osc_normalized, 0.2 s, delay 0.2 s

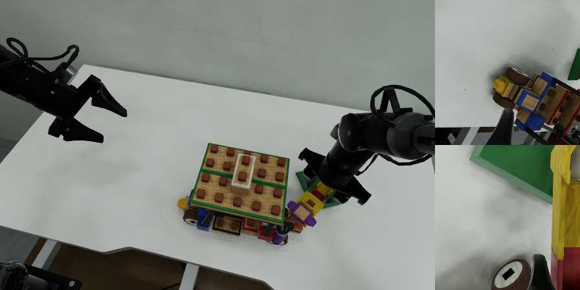R 314 -189 112, 1 1 -100, -56 -83 -1, 45. L 312 262 225, 19 -62 -76, 47 -63 62, 73. Camera 21 -22 643, 56 12 -82, 21 -98 0

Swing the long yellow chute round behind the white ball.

[-0.002, -0.001, -0.001, 0.000, 0.000, 0.000, 0.09, 0.000, 0.000, 0.000, 0.000, 0.000, 0.000, -0.47]
